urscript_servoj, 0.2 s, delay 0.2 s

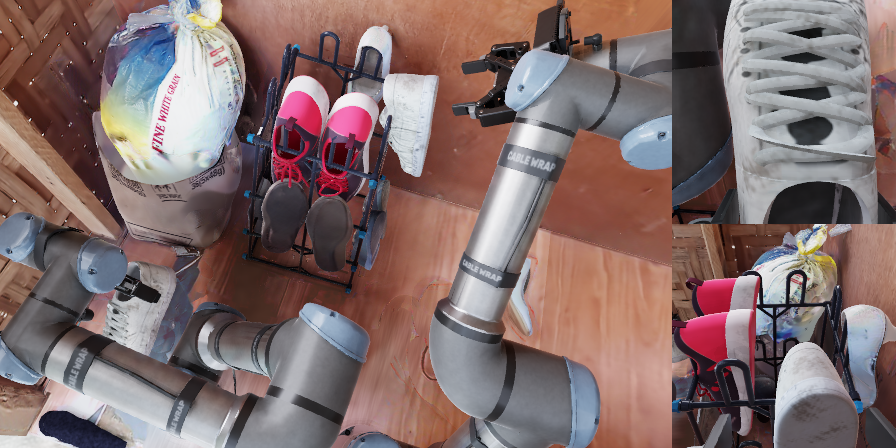R joints -90 -111 -32 -127 145 -90, 566 -120 655, 1 82 -57, 100 -1 0, 88. L joints -5 -56 -124 -109 83 -86, 177 355 239, 9 -33 -94, 16 94 -32, 83. Camera 3 -14 1227, 42 2 -91, 28 -95 11
servoj([-1.5686, -1.9443, -0.5500, -2.2138, 2.5383, -1.5667]) # right
rq_move(0) # right
servoj([-0.0940, -0.9734, -2.1681, -1.9023, 1.4555, -1.5036]) # left
rq_move(12) # left

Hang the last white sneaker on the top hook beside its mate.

servoj([-0.2579, -0.9768, -1.9606, -2.2272, 1.3682, -1.3494]) # left
rq_move(126) # left
